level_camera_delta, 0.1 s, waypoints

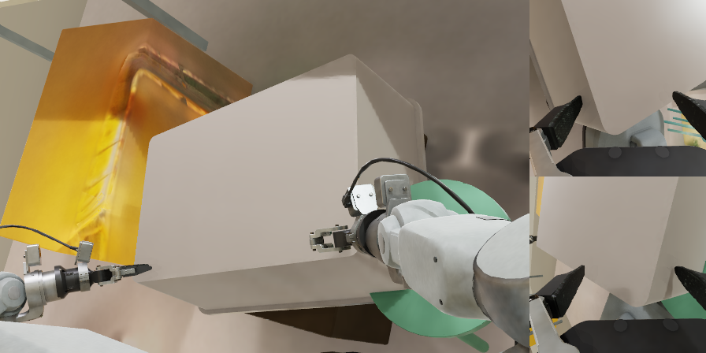R -448 883 239, -68 70 21, 73 67 16, 100. L -914 892 238, 63 75 21, 78 -61 -17, 100. Camera 710, -54 78 33, 82 57 0

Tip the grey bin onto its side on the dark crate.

R479482479500501507500 L525484505502507493500
